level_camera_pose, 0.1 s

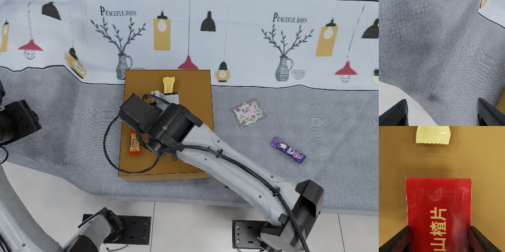R -45 616 198, -1 94 33, 99 -3 13, 50. L -382 517 194, -24 87 44, 88 0 47, 60. Camera 806, 0 94 34, 100 0 0
R489654299499594533599497513050 L405629299476587544588500547060

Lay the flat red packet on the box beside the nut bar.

R484653298500592539600498506048
